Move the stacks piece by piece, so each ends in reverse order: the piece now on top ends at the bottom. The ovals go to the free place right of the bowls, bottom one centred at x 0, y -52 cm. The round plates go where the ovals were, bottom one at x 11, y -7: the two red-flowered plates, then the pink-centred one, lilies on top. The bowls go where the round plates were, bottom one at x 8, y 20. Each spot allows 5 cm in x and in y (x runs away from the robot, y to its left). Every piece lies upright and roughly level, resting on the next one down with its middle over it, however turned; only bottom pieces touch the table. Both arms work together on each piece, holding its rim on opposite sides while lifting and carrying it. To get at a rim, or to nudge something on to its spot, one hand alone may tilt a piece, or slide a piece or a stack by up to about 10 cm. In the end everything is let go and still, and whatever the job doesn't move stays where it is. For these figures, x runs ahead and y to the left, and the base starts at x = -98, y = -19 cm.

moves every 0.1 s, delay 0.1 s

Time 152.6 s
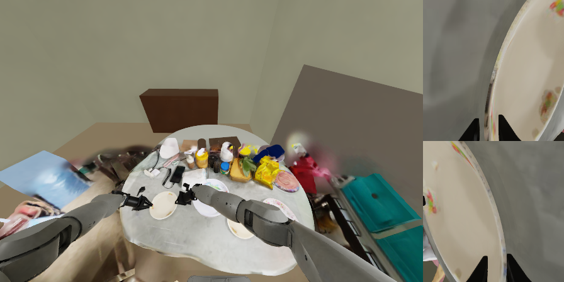C540 R436716341425566494566575506014e552630283 L395717337574567506566425505014e379607258 E500540

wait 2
R506494500 L494494499
R512488500 L488488499
R518477502 L482477499
R522471506 L478469498
R517466506 L483464499
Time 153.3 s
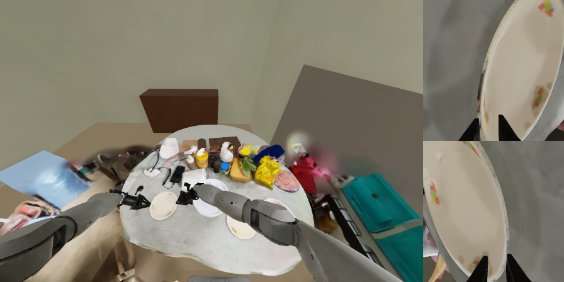C540 R441710340426567493567574507014e559630284 L392710337575566505566425505014e375602256 E500540

R510464504 L489464499
R515467504500499501508 L506470495500498500508
R521470501500498501508e528500497 L519473494501497500508
R532483502500497500505e531502494 L530484488500497500505
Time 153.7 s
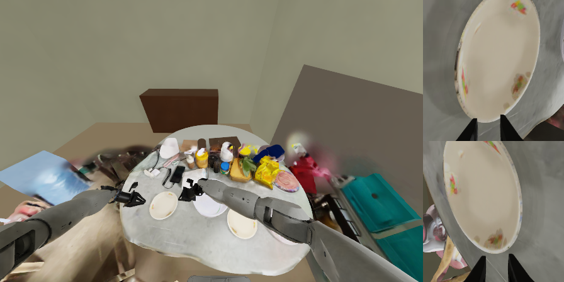C540 R446697340426567491566574508021e571629285 L393697338574567509567426506021e368594250 E500540

R539494502500498500500 L533495482499497500500
R543506497500497499500 L534502479498497500500e491487486
R542504498500497499500 L534501481499497499500e492488489
R539499499500496500500 L533497487500497500500
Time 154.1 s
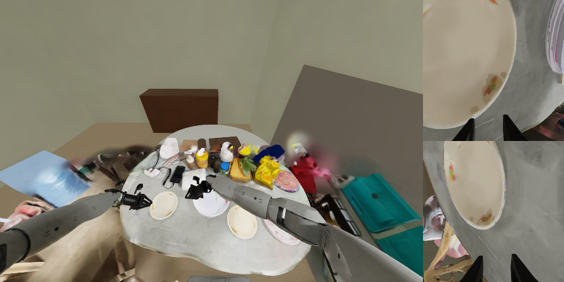C540 R461697341427567489566574511021e583629283 L407699328573568509567426511021e363589243 E500540

R538498500500496500500 L534493494502495500500
R538498499500496500500 L533496490501496500500
R538498501500497500500 L534500483499497500500
R539498502500497500500e531481506 L534503482498496500500
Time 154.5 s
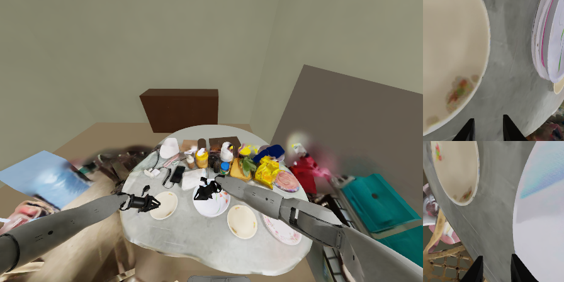C540 R475697339427567484565575514021e594626283 L420695328572567516566426513021e362587240 E500540

R539499501500497500500e531478508 L535501484499496499500
R540495505501497499500 L534500485500496500500
R539492508501497500500 L534500485500496500500
R538495504501496500500 L534500485499496500500
